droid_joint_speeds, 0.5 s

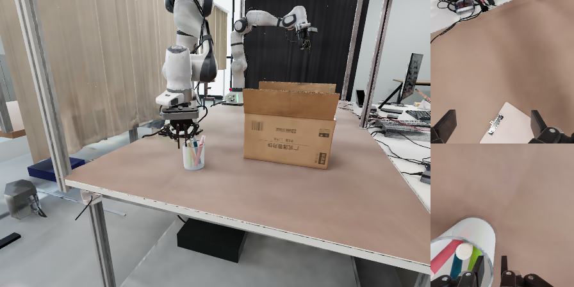R joints -33 10 -32 -137 9 139 -10, 198 -959 97, -5 10 -99, -88 -48 0, 24. L joints -2 -9 -10 -109 -6 116 14, 571 401 456, 26 -13 -96, -39 -92 2, 88. Camera 636 -1751 413, -34 88 -33, 93 36 1

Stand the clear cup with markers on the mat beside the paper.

[0.00, 0.00, 0.00, 0.00, 0.00, 0.00, 0.00, 0.76, 0.00, 0.00, 0.00, 0.00, 0.00, 0.00, 0.00, 0.00]
